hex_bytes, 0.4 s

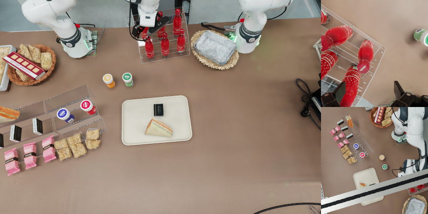R -129 823 772, -23 96 18, -70 -3 -72, 89. Camera 1054, -4 92 38, 100 5 0

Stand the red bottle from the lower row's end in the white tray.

8277EE87A8108067FB000
